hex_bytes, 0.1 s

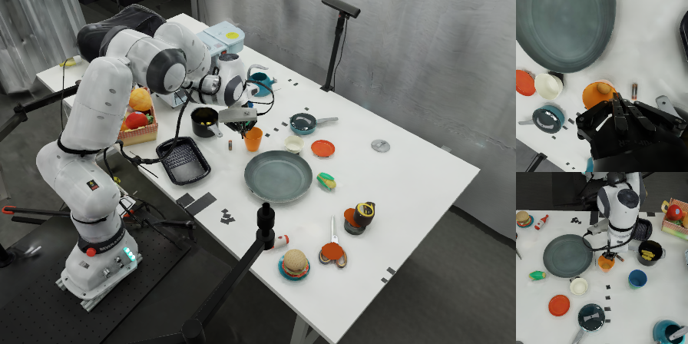R -56 1041 1154, 11 99 -1, -99 11 3, 4. Camera 1110, 0 74 68, 100 0 0

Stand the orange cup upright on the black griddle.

7FE8037FC800800800FF3
